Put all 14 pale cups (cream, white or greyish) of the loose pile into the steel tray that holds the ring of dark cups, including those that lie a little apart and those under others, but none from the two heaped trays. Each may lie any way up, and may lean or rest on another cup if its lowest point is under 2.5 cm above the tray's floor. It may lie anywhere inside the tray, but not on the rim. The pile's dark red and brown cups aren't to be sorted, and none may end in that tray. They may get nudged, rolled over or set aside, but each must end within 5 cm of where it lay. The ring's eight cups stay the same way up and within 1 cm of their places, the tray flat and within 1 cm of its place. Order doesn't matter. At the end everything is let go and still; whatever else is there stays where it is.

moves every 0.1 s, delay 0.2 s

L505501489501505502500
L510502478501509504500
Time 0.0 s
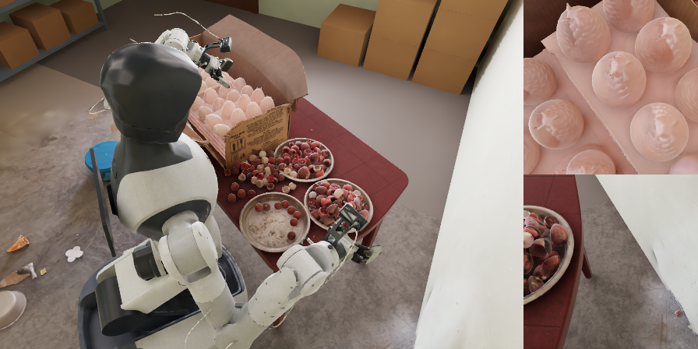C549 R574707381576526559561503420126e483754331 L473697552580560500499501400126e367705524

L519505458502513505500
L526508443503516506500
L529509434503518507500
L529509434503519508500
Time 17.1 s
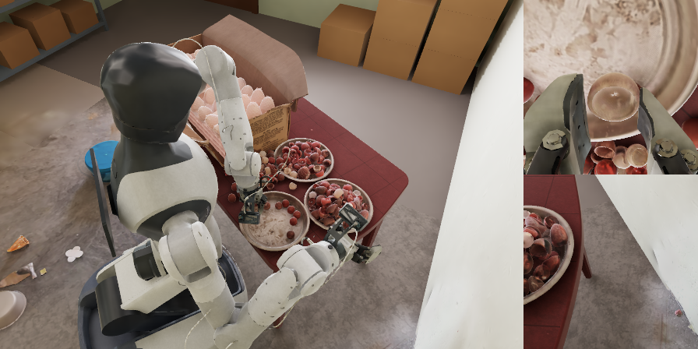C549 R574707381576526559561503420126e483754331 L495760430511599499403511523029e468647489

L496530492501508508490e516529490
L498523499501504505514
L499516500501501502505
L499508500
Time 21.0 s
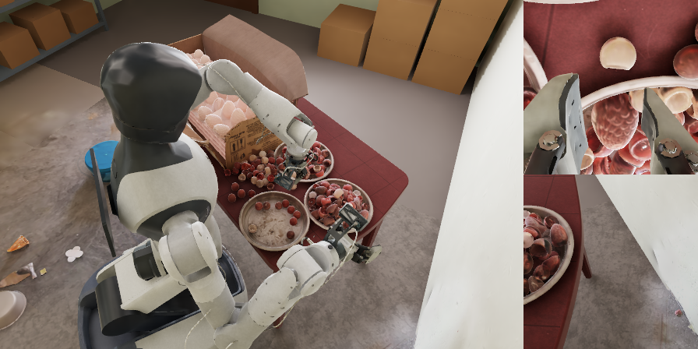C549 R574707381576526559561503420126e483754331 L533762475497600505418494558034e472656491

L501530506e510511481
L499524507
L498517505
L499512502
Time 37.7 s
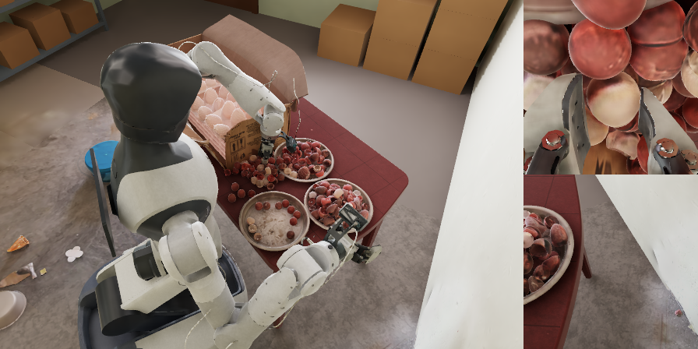C549 R574707381576526559561503420126e483754331 L503769508487599500501500400030e452658522

L500496499
L501492499
L502481499
L505472501
L506473501
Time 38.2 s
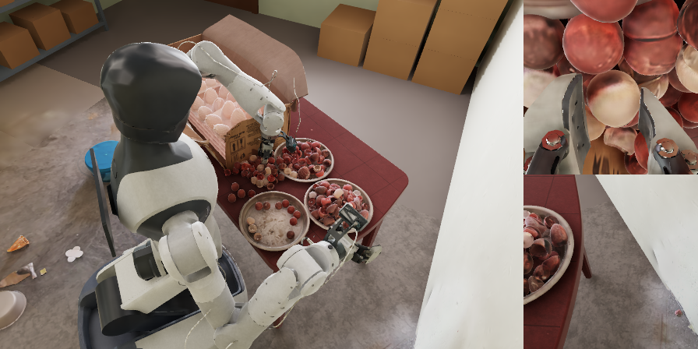C549 R574707381576526559561503420126e483754331 L503766507486599499501499400030e451656522

L505479501
L503489501
L502495501
L501498501
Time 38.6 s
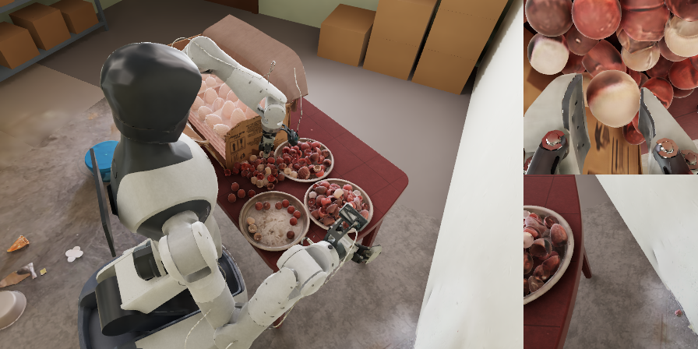C549 R574707381576526559561503420126e483754331 L504759507487599499500499400030e450653521

L501498502
L501498502
L501498501
L501498501
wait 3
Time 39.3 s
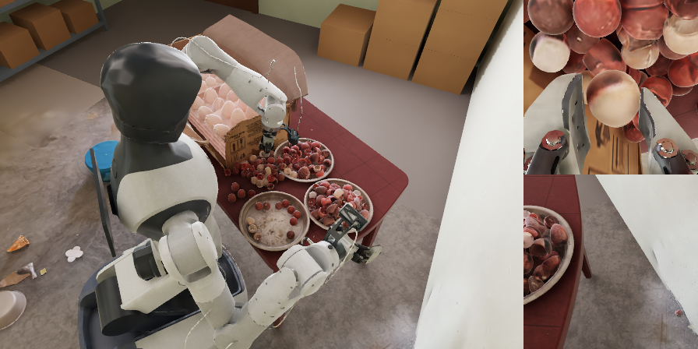C549 R574707381576526559561503420126e483754331 L505758507487599499501499400030e449652521

hold
L498499491499505499490
L496498481499510498490
L491497460499515498490
L488497444499518498490
L486498435499521498490
L485500435499522497490
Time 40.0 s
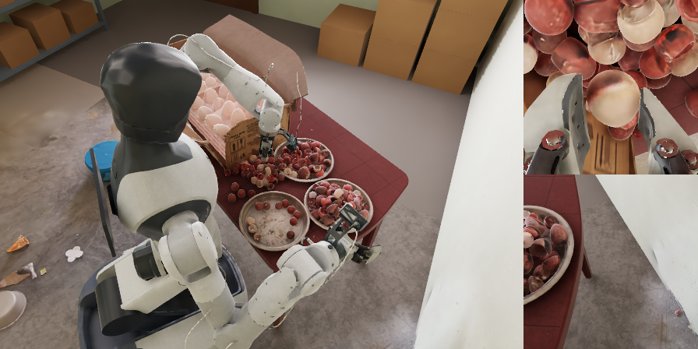C549 R574707381576526559561503420126e483754331 L502757493490600500482498402030e450650518

L484502434498522497490
L484502434498523498490
L485503436499523498490
L485504437499522498490e523505474
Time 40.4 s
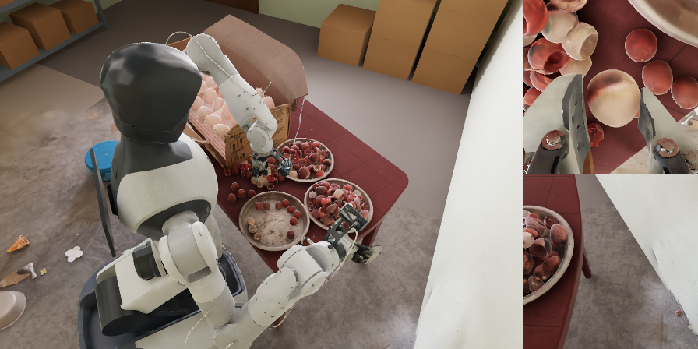C549 R574707381576526559561503420126e483754331 L496757467495600501453498412030e456647510

L487513449499520498490e523511477
L489522459498518498490
L492527476499514499490
L493528488499511500490
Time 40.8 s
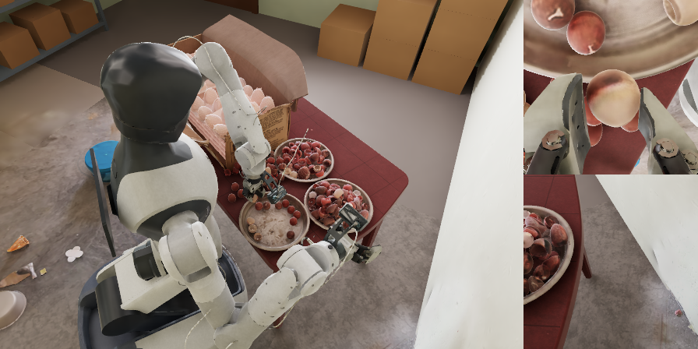C549 R574707381576526559561503420126e483754331 L493762446500600500430500429030e465650501

L496522497500505500514
L497515500500501501505
L500507500
L499503500
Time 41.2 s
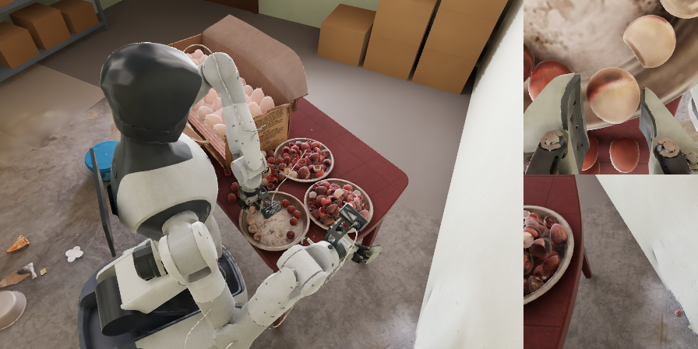C549 R574707381576526559561503420126e483754331 L491770443500600500423500436037e469654497

L499502500
L499502500
L499502500
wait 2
L499490501
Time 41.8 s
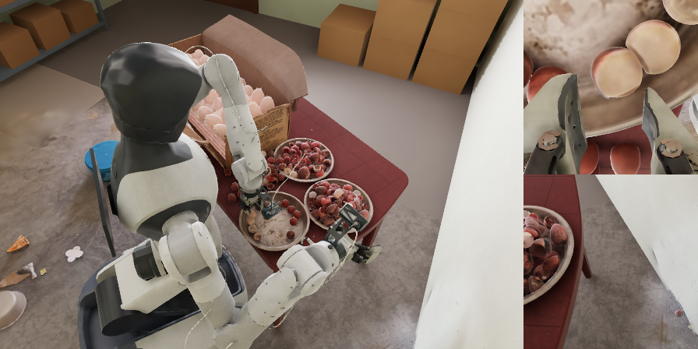C549 R574707381576526559561503420126e483754331 L491771443500600500423499436035e469654497

L500480503
L504470521501500500500
L507465538
L512477555506502498500
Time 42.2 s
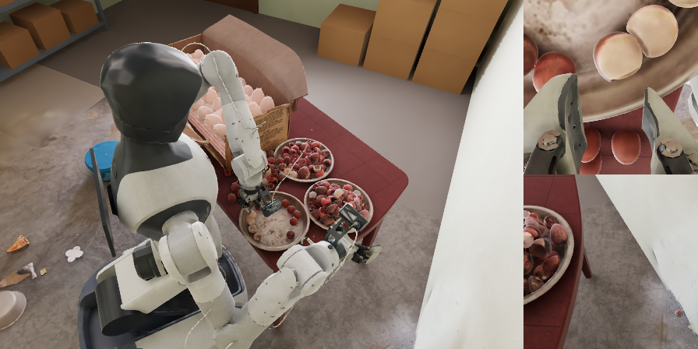C549 R574707381576526559561503420126e483754331 L491764446498600500423499437035e466651500

L512491564510505498500
L509497567512506500500
L510497568513506499500
L512497568514506499500
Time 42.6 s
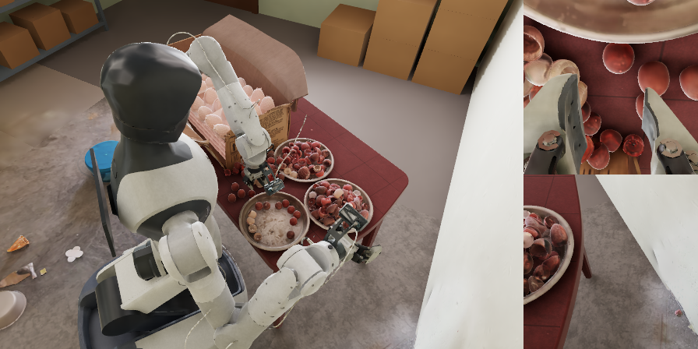C549 R574707381576526559561503420126e483754331 L496758471501599512418507443035e457644507

L511498567515506499500e491500511
L510500564515506499500e493503511
L507504559513506500500
L505504544511505500495
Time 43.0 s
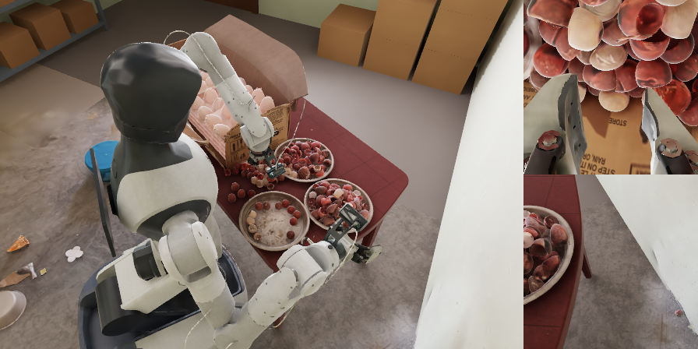C549 R574707381576526559561503420126e483754331 L502757498506594532413521456035e453643510

L503503529509504499495
L501502512505502500500
L498502503
hold
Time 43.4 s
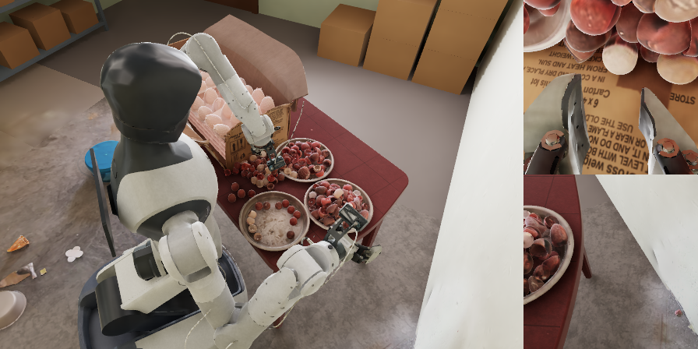C549 R574707381576526559561503420126e483754331 L503758511509590544410526465030e453644511

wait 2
L498505507
L496510514
L495516516
L497518515
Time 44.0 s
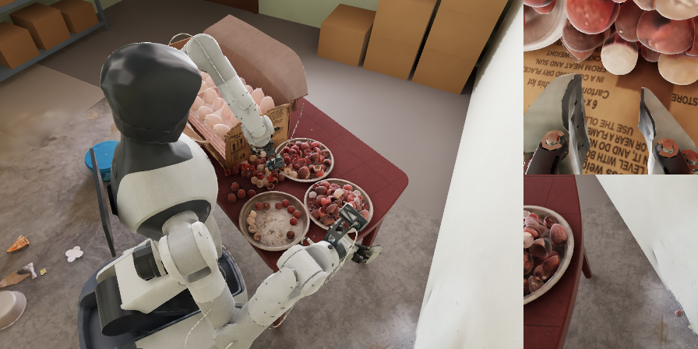C549 R574707381576526559561503420126e483754331 L503760514509589544410526465030e454645512

L498517512
L500516510
L501513507
L500511506
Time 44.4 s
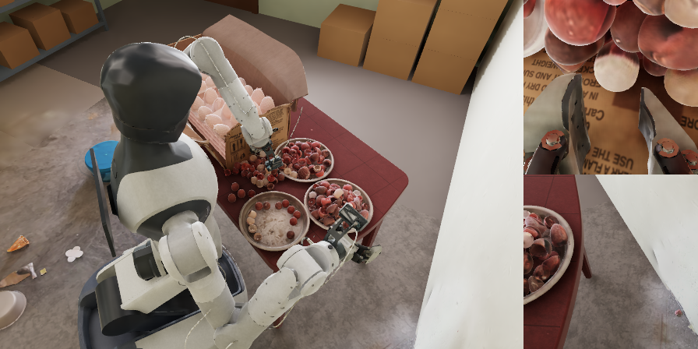C549 R574707381576526559561503420126e483754331 L502767519508589544410526464030e454649514

L501507504
L500505503
L499505502500500500479
L498504502500500500479
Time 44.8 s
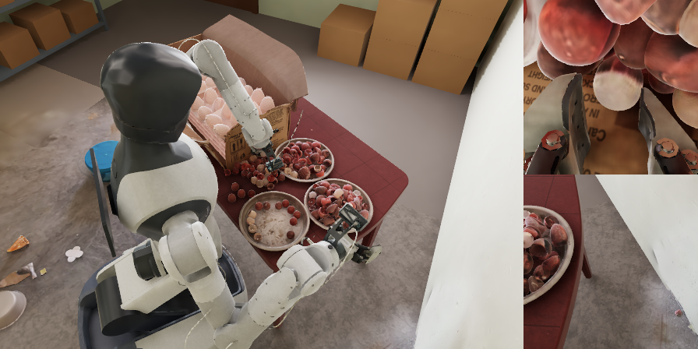C549 R574707381576526559561503420126e483754331 L503769520509589544410526464030e455651514

L497503502500500500484
L497503501500500500485
L497503501500499501485
L498503502
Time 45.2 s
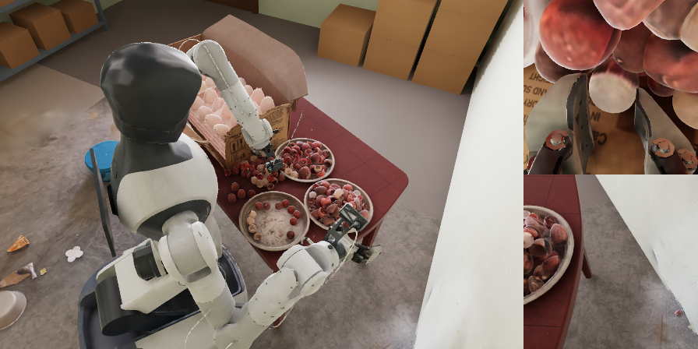C549 R574707381576526559561503420126e483754331 L503770520510589544410527465025e456651514

L498503502
L497503501
L497503501
L497503501
